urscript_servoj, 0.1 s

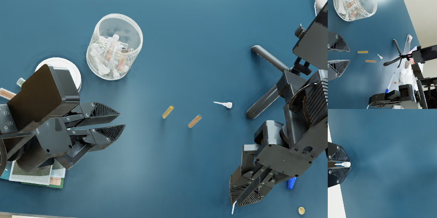R joints -62 -48 84 -100 -171 25 -82, 304 -143 32, -35 9 -93, -26 -97 0, 9. L joints -5 72 -38 -123 45 8 -16, 375 105 104, 40 -79 -47, -89 -46 0, 16. Camera 116 226 703, 43 -29 -86, 1 -94 33
servoj([-1.0902, -0.8445, 1.4649, -1.7505, -2.9849, 0.4298, -1.4309]) # right
rq_move(232) # right
servoj([-0.0951, 1.2545, -0.6591, -2.1553, 0.7792, 0.1391, -0.2803]) # left
rq_move(216) # left

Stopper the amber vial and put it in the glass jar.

servoj([-1.1019, -0.9997, 1.4056, -2.0137, -2.8193, 0.4125, -1.2956]) # right
rq_move(255) # right
rq_move(217) # left
